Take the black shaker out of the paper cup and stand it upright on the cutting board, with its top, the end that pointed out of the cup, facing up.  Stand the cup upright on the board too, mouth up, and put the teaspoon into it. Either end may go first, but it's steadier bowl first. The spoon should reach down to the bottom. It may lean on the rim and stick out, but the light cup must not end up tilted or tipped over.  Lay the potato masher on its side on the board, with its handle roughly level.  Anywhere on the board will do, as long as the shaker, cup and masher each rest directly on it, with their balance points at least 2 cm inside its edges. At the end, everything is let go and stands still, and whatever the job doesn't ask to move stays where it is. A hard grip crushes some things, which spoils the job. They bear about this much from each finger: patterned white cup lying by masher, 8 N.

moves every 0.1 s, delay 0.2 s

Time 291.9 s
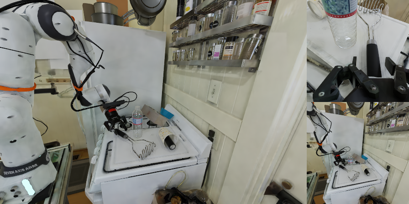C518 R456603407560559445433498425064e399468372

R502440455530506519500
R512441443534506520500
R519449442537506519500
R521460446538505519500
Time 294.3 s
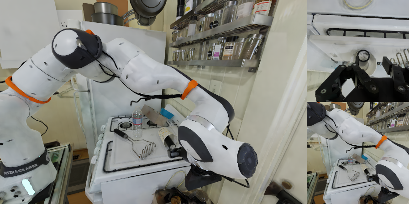C518 R531598368475560576405499469054e449500352

R503492507506500501500
R502496505505500501500
R501500503503500501500
R500501502
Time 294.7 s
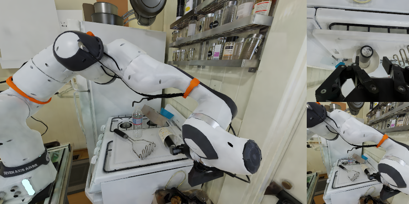C518 R532596370474558577405500468054e450502351

R500502502
hold
hold
hold
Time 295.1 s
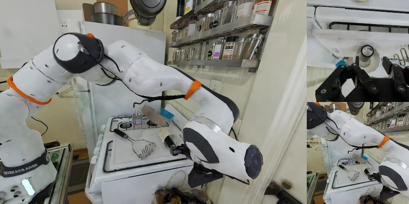C518 R532596370473556579405500468054e451503350

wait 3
R497506508
R494512517500499500500
R491518525
R490524530500499500500
R490526529
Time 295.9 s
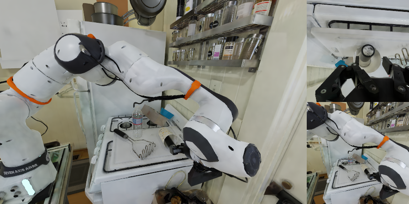C518 R532597373472555578406499467054e451503351

R491525526
R494518516
R497511507499501497500
R499506500499501497500
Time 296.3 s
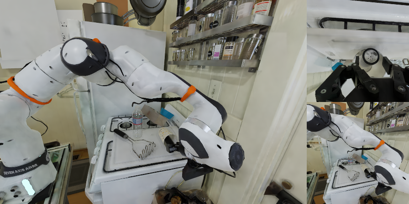C518 R529602382469554578406497465054e451504354

R500504498499501496500
R500504498499501496500
R500504498499501497500
R499502499499501497460
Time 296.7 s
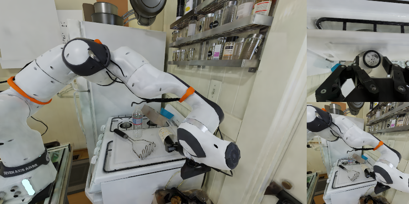C518 R528604383469555578406497465054e451504355

R498500500500501498460
R498498502500501499460
R499497502500500499460
R499497502500500500462
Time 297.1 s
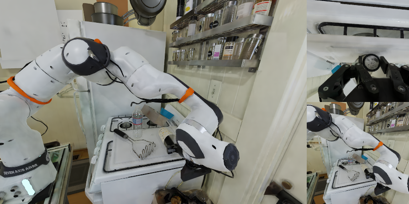C518 R529605382471556578406499466040e451504356

R500497501501500500462
R500498500500500500462
hold
hold
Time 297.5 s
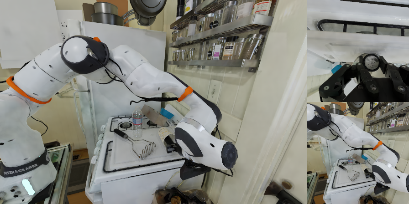C518 R528605383472556578406500466039e450503356

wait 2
R497494497
R493488494
R498485480
R503484467
R512486451
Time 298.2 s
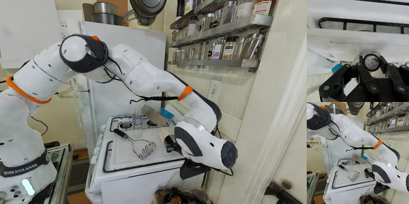C518 R528603382472556578406500466039e450502355

R518488441
R508480440495500502490
R497475444489501503490
R475463454479504505490
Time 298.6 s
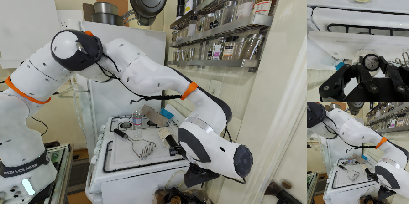C518 R532598370476557578405502469039e449500350

R458448464472508506490
R444440473466512505490
R435438480463515503490
R428446489463516502490
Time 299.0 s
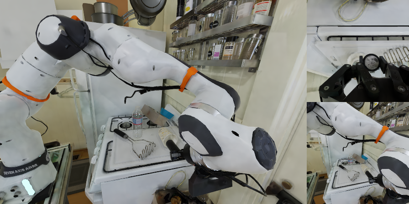C518 R528590352477572566404493474039e442491349

R425456494465517502490
R426470502466517501490
R429479506466518500490
R433488512466518499490
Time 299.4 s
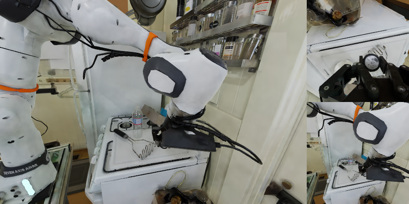C518 R510574346481593532402483493039e415469350

R437494515466518498490
R442504521464518497490
R446512523463518496490
R449523525462518498490
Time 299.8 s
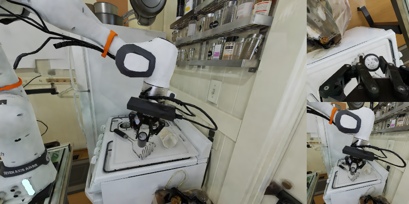C518 R489571350481598498403481513039e393461336

R451530526461518500490
R462529521465516500490
R474526516469514500490
R491516504477511500490
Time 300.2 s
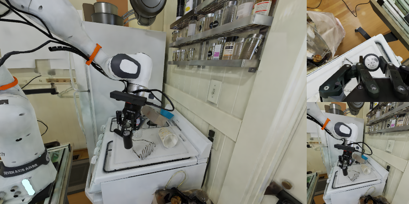C518 R471578362481593468405491531039e388461337

R503506495485508500490
R511497490490506500490
R513491489493506499490
R512489489494505499490
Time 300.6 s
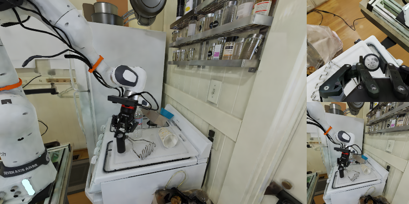C518 R464586367478586454408497538038e393461347

R511490489494505499490
R510493491495504500490
R508497494496502500490
R505500497
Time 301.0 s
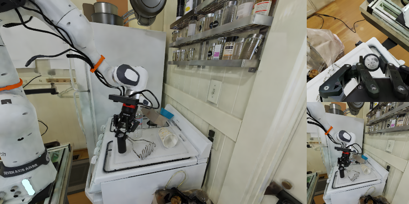C518 R465584366477584452409499541038e394461348

R502501499
hold
hold
R498499501
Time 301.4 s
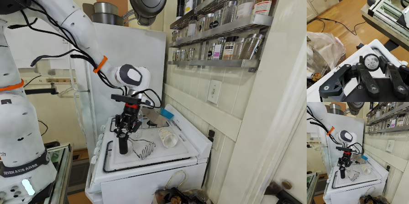C518 R467584364476583449410500543038e395462349

R498499501
R498499501
R498499501
R498499501
R498499501
R498499501
R498499500
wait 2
R498500499
R498501499
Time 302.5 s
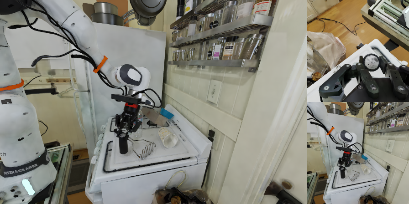C518 R467583365476583449409500542039e395462349

R499501499
hold
hold
hold
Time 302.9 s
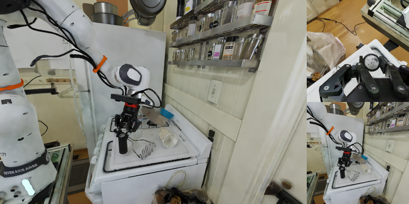C518 R467583365476583449409500542039e395462349

hold
R500507499
R500513499499500500490
R500519498
R502524498499500498490
R504521499
R505516500
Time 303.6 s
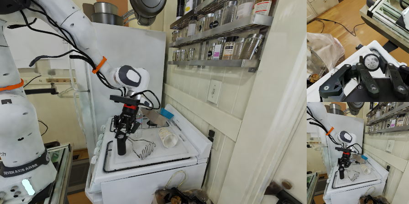C518 R465585364476582449409499542039e395462349

R506511501
R507508502
R507507502500501499526
R506507501500501499526
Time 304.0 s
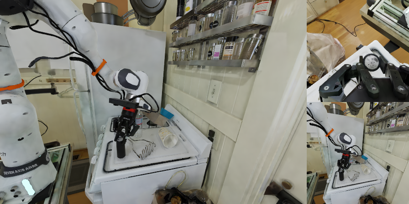C518 R465588363476582448409500542039e396462350

R505505501500501500526
R504503501500500500520
R503500501500500500511
R502499502
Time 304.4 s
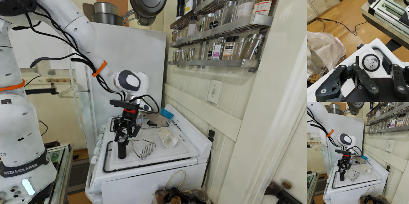C518 R466590363477582448409501542058e397462351

R501499502
hold
hold
hold
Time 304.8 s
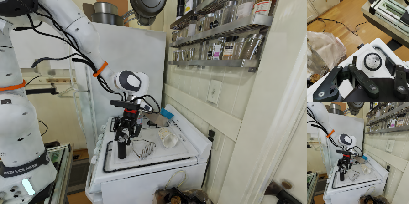C518 R467590364477582448409502542065e397463352

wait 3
R500489503
R501479506
R509468508503499501500
R515459509506498501500
R537467504518494501500
R556478498528490501500
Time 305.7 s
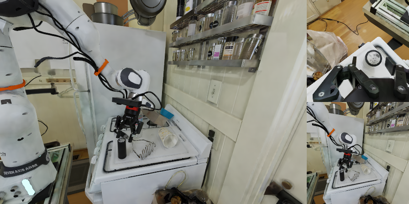C518 R470586366479583448409502542065e397462352

R568490494536487500500
R573498492539486499500
R571504495539485498500
R570508500538484497500
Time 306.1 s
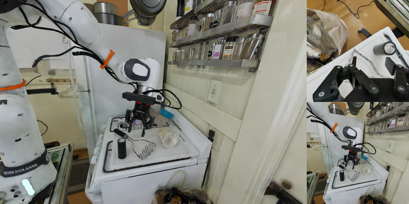C518 R485580367482594471406492532065e398462348

R567512505537483497464
R565515508537483496464
R561518510536483496467
R556519512536482496477
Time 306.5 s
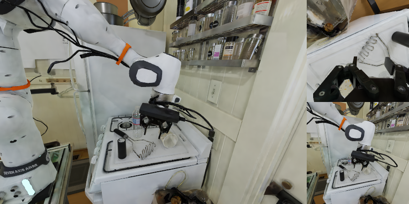C518 R504580367485598512402484514058e406465349

R548519517537481497486
R543518521538481497495
R537518524538482497500
R533517525538482497500
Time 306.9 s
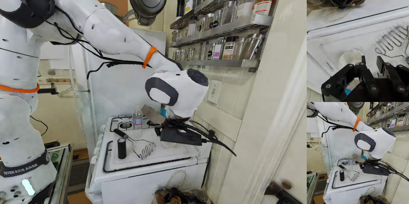C518 R518586370485587546401487493029e422473352

R526515523532484497500
R521512521527486497500
R514505516517490498500
R509499512510493499500
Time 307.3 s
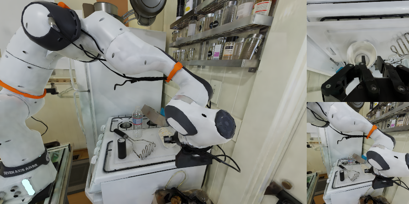C518 R526592375478566572403495476029e439486349

R505493508505495499500
R503489506503497499500
R501489505502498499500
R500491504502498499500
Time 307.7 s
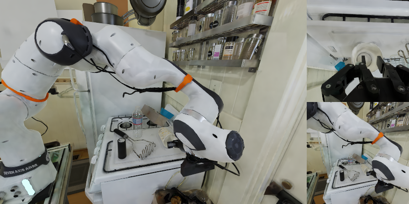C518 R529595378475559577405498470029e446494346

R499493503
R499496501
R499498500
hold
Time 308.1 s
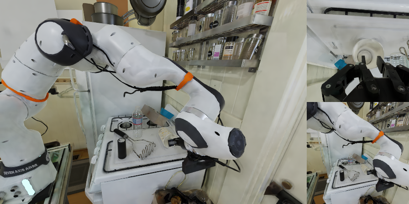C518 R529593379474558577405499469029e446494346

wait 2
R497506507
R495511515
R492518523
R491524529
R492527529
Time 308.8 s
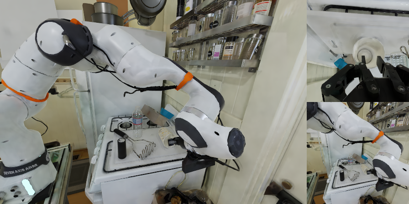C518 R529593380473557578405500468029e446494347

R493527526
R495520517
R498514509
R499503506494501497500
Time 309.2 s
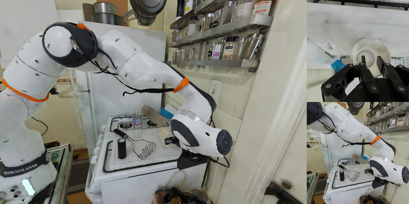C518 R526598388472556578406499467029e446495350

R500495506489501495500
R497485512482501493500
R492477516476501492500
R486471521472501491500
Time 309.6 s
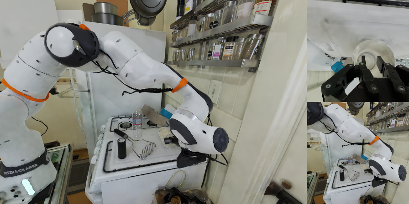C518 R527599391473559576406500467029e445493352

R483469524470502491500
R480472527470502490500
R479478527470503490500
R479485527471503489500
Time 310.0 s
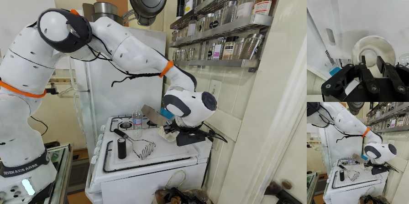C518 R526591398478577559406499465029e435484359

R481491527472503489500
R483496526473503489500
R485500525474503489500
R489502521478503490500
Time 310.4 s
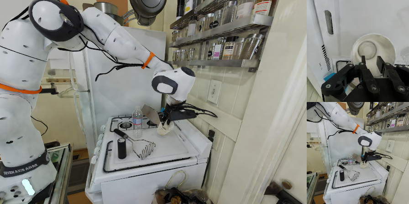C518 R521586409485593535406498465029e423476365

R492503517481502490500
R497502508487502492500
R501501501492502494500
R504488496496502495500
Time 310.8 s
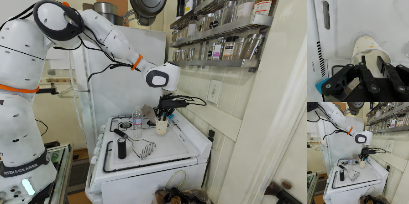C518 R516587418491599514406497466029e418475370

R506477494498502495500
R499462499498506496500
R490452505497510496500
R470457516494521497500
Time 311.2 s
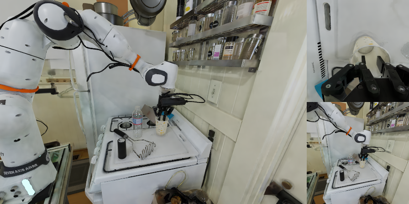C518 R516585417494599510406497467029e416474371

R453468525492530497500
R443483529490537497500
R438494529490540497500
R443503524490542496500
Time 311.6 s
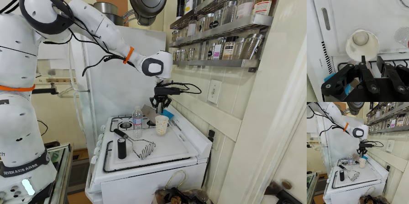C518 R510573423497600506401498487029e410470368

R448507520490543496500
R455513516490543495500
R459516515490543495500
R464522513490542495500
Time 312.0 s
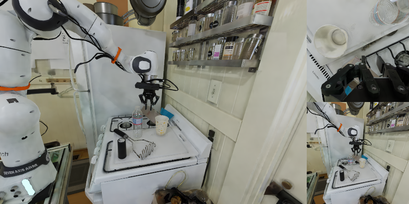C518 R493574432499600496404500529029e403468368

R468527513490542495500
R474534511490542495500
R480539510489541495500
R486538508490535496500
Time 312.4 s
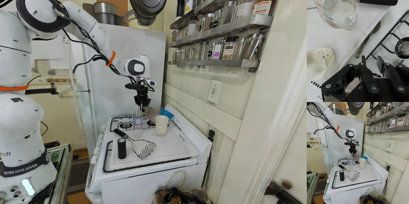C518 R481580437497599487426506567029e401468371

R491533507492529496500
R496521508495519497500
R499510508497511498500
R501502508499506498500
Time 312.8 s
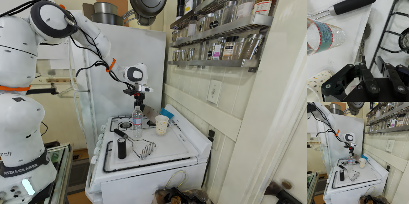C518 R476591438494598479452515586029e402471378

R501498508500503499500
R500498507
R500498506
R499500505
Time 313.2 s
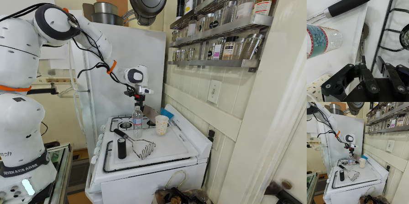C518 R476593438494597479457517589029e402473380

R499501504
R499502502
hold
hold
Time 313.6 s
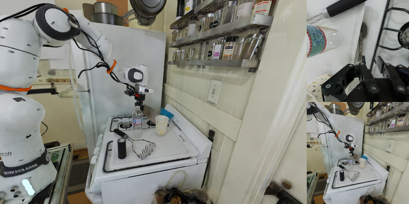C518 R476593440494598479459517589029e402473380

hold
hold
hold
R499508498496502503488
R498518496492503506488
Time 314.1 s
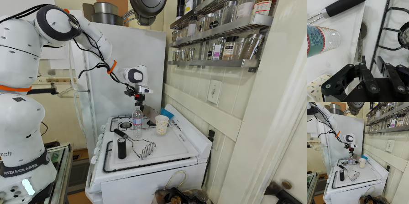C518 R476593440494597478459517589029e403473381

R499533495487505511490
R501546494483507514500
R505551491486505511500
R509550488491503507500
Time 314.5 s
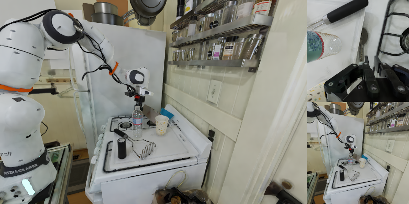C518 R474597438486595471460521589017e405477385

R508543486495502503500
R506532485
R505521490
R505515494
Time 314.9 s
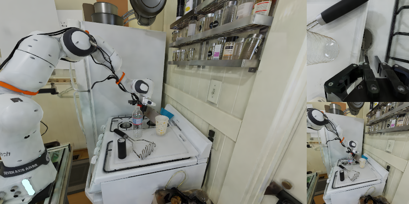C518 R474612433477589461462529588017e411487394

R505512496504499500500
R504512494503499500500
R504514494503498500500
R504515494503498500500
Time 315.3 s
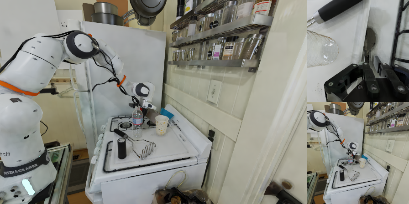C518 R475616431476588460463530588017e413489395

R504513494503498499500
R504510495503498499500
R504510495503498499500
R504510495503498499500
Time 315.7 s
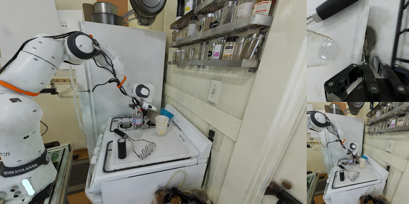C518 R475617431476588460463529588017e413490395

R504510495503498499483
R504510495503498499483
R503510495503498499485
R501511498502498499495
R500511499502498499495
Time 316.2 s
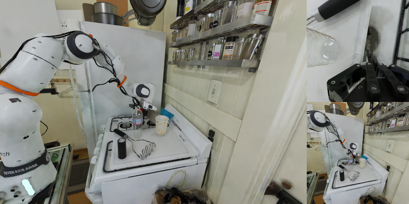C518 R476617430476589461463529588005e414489395

R500511499502498499495
R500511499
R500511499
R500511499
R500511499
R500511499
R500511499
R500511499
R500511499
R500511499
R500511499
R500511499
R500511499
R500511499
R500511499
R500511499
R500511499
R500511499
R499504501502499499496
R498496504502500499496
R493493511502508499496
R488491519502515499496
R480480516502514499496
R475470510501511499496
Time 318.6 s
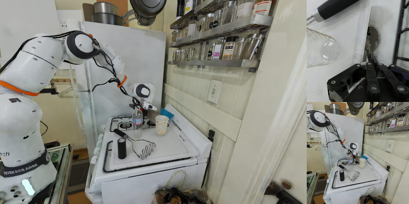C518 R475617431475589462465528589005e413489395

R479453503500507499496
R482441499500505498496
R493432493500510489496
R504428488499516479496
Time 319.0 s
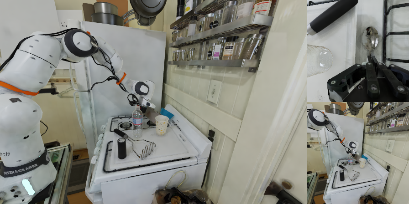C518 R471611435472590465475528593005e411486393

R514429482498521471496
R519433480498523467496
R526440479499523465496
R532446478499524465496
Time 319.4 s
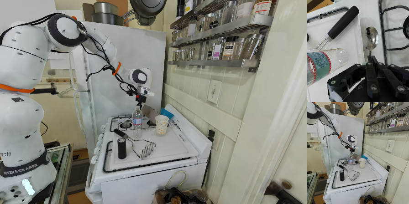C518 R475592434485593467496533594005e405477384

R540451476500524465497
R546455476500524465500
R553459474500523464500
R500500500500500500500
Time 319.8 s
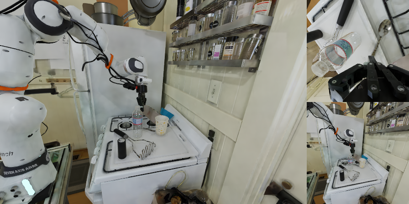C518 R487575429510593464531532590000e399470375

R500500500500500500500
R493505504500498504500
R498501501
R498499501
